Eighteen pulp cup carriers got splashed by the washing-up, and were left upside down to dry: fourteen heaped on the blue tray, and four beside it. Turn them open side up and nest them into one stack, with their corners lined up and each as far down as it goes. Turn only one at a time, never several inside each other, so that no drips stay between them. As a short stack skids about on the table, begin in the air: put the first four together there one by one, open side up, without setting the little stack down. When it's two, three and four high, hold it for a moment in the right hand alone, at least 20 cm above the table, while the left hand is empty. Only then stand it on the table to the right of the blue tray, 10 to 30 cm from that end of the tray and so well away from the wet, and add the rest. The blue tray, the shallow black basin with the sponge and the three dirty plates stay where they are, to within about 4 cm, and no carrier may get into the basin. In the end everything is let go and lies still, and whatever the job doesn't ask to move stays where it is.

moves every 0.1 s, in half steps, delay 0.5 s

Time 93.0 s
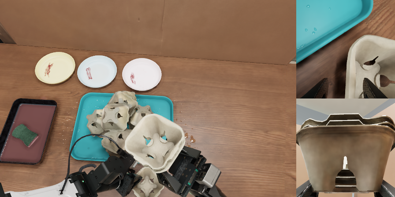C562 R508619279429443542554493584059 L495704275565573522567458439038

L507488505502500500493
L504490504502500498493
L504490502
L504490502
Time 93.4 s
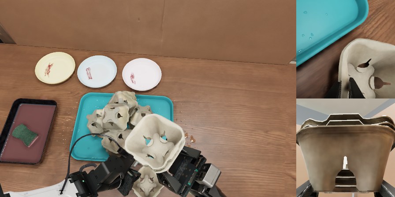C562 R508619279429443542554493584059 L496703275566571522566457439008

L504490502
L504490502
L504458502
L504428502
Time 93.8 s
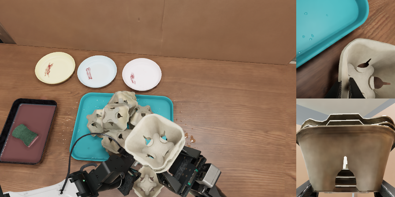C562 R508619279429443542554493584059 L496702275566572522567458439008

L502388502503500492493
L496370500503498488493
L477370494501496486493
L465374489499496486493
L452380482497496486493
L450382479495498484493
L448382477494498482493
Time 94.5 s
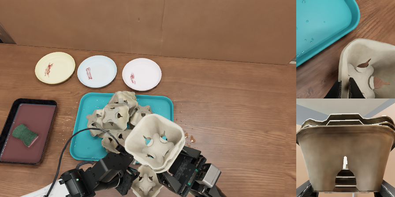C562 R508619279429443542554493584059 L494688274565573522567458439008

L447384475494498482493
L451382472497500484493
L457380472497504484493
L469374473497504484493
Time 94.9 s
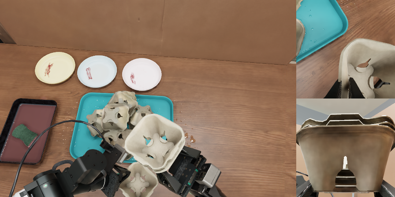C562 R508619279429443542554493584059 L485669271567570523567454442008

L479374474497506486493
L492374479497506486493
L501374486495504488493
L500378496493504489493
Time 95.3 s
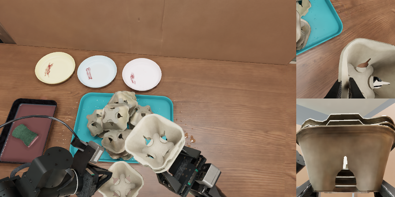C562 R508619279429443542554493584059 L475648267571566525567448447008

L492378505491500489493
L504384520493502489493
L519384528497506486493
L548402546495508488493
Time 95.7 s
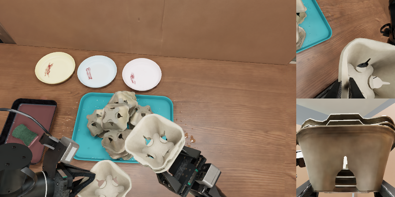C562 R508619279429443542554493584059 L471626263575561525563443447008

L570418560493506491493
L554458541491504495493
L526490522490498499493
L507502507494496501493
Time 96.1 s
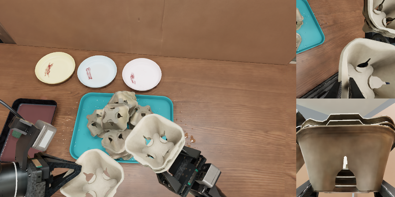C562 R508619279429443542554493584059 L469604266577558526563439452008

L500494496
hold
hold
hold
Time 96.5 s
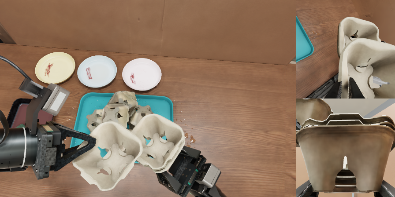C562 R508619279429443542554493584059 L478596275579557522560436453008

hold
L526498518500502496493
L550494536499502492493
L552502539495502494493
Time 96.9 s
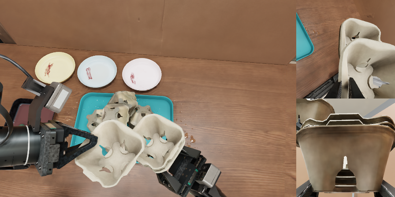C562 R508619279429443542554493584059 L478595274579557523560435453008

L559518547490500497493
L565518550491500495493
L554522541492500497493
L543544530488498501493
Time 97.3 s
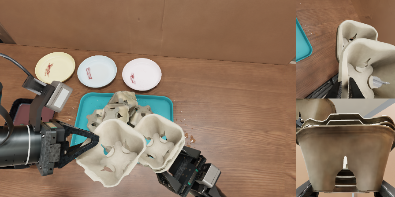C562 R508619279429443542554493584059 L481592276582553524557434450008

L536556521490498501493
L525558510490498503493
L512550501492498503493
L504534498
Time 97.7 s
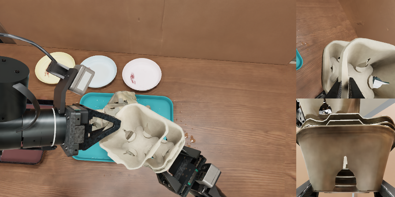C562 R508619279429443542554493584059 L491591282585548522552431450008

L502528498
L502522500
L500520502
L500518502
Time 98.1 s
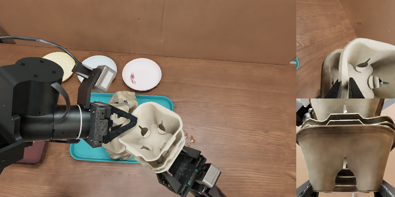C562 R508619279429443542554493584059 L496599285585549520552429452008

L500516502
L500514502
L500514502
L500510502498500502526
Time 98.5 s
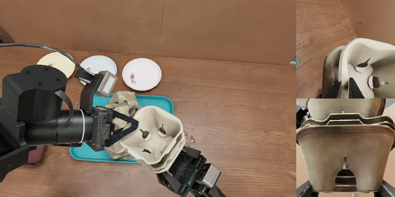C562 R508619279429443542554493584059 L496600284585548521552429453008

L500506502500500502526
L500502500500500502517
hold
hold
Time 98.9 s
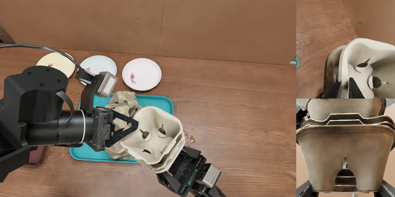C562 R508619279429443542554493584059 L496601284585549521553429453008

hold
hold
hold
L488492497500500500511
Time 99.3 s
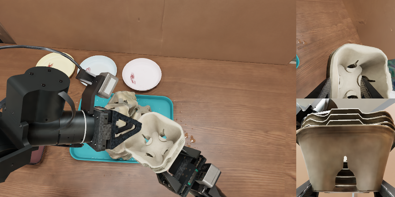C562 R508619279429443542554493584059 L496602284584549521553429453032

L475484494500500500511
L463466491502500498505
L455450488504500496500
L462446477501500494500
L471448467497498494500
R500482482502492504500 L480454460496496496500
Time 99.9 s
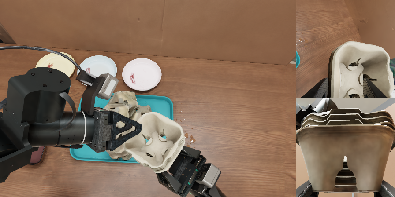C562 R508619279429443542554493584059 L495603283583552520555429455043

R499464464505484506500 L488458455492494497500
R498456456505480508500 L494468458492492499500
R498446452505476510500 L499476466490488499500
R494446456505478508500 L500482476492486501500
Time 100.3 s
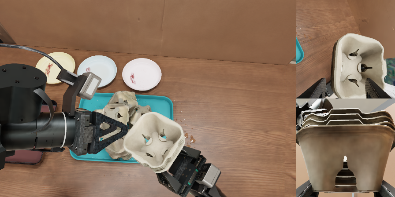C562 R508619279429443542554493584059 L488597280582553521556429457043

R495454466505482508500 L497488492492486501500
R495458470505484508500 L496490498494488501500
R497460472505484506500 L498492496494490501500
R497456470507486505500 L501490492494492501500
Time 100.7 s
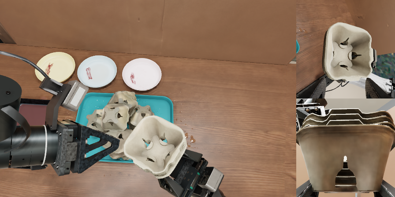C562 R508616275428442538550494586059 L487591271583553519555428458043

R497458472505486506500 L499490492496492498500
R498460474505486506500 L499490494496492498500
R498462474505486506500 L499492494496492500500
R498462474505486506500 L497488492496492498500
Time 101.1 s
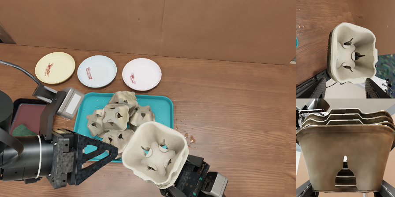C562 R507613271427440532545493589059 L486589268582554521558427462043

R498464476505488506500 L500492498496492498500
R500468482505490506500 L500496504496494500500
R501472484502492504500 L501498506498494500500
R501474486502494504500 L501496506
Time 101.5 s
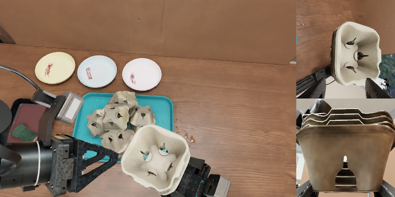C562 R507610269427438529542493591059 L487588265581555521558427464043

R501474486504494504500 L500496504
R501474488504494504500 L500496504
R499480490502496504500 L500496502
R499488494
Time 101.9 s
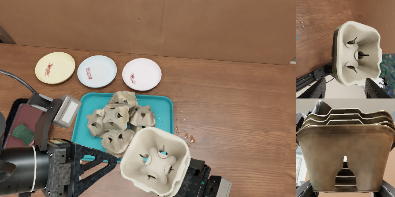C562 R507609268427438527539493592059 L487588264581555521559427466043

R500494498
hold
hold
hold
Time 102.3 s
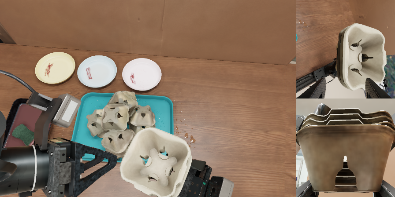C562 R507606266427436525538492592059 L486587265581555522559426467043

L523518508498504500500
L539534512496506498500
L537542511494506503500
L533540505490510503500
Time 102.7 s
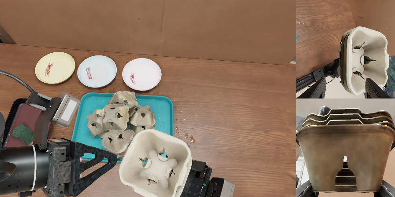C562 R507606266427436524537492593059 L486587265581555522559426467043

L532528501492512501500
L530524499492512501500
L528526501490512503500
L526526504490512505500
L524524504492512505500
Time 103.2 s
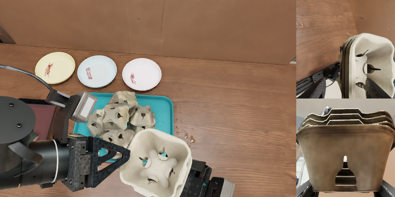C562 R507606266427436524537493592059 L492592268581555521559426467043

L516518504494510503500
L512514503494510503500
L512512503494512503500
L514512503494512503500
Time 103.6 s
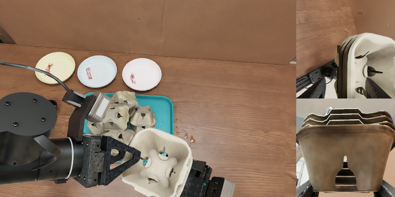C562 R507606266427436524537493592058 L496594268582556515558425468043

L512510501494514505500
L508504499492516503500
L506500499496514500500
L504498498498512498500
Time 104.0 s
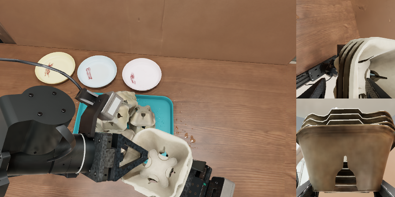C562 R507606266427436524537493592058 L499596269581558510558425469043

L499498494500508498500
L498496496500506498500
L496498498500504498494
L496498498500504498494
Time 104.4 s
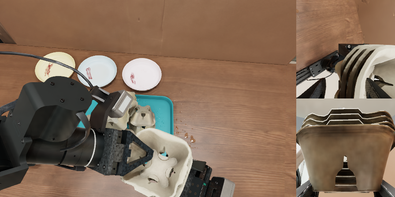C562 R507606266427436524537493592058 L501598270579561504559425469043

L498498498500504500489
L498500498500502500489
L500498500500502500489
L500500502500500500489
